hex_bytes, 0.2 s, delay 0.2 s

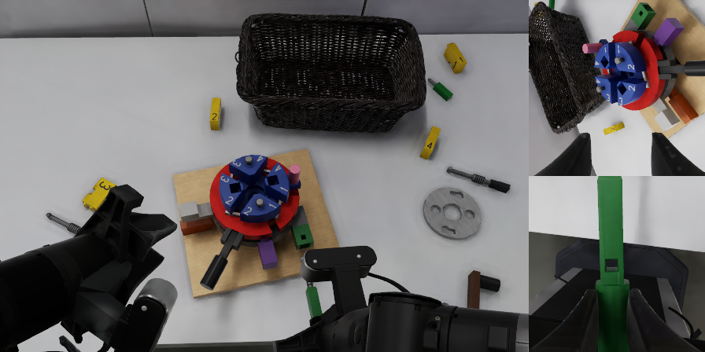R 75 591 120, -16 97 19, 98 13 15, 17. L -99 447 181, 47 68 56, -40 73 -55, 31. Camera 698, 1 87 50, 100 -1 0

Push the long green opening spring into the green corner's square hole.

7D085787479082A7A5FFF7FE8227FD7F68306CAAE9
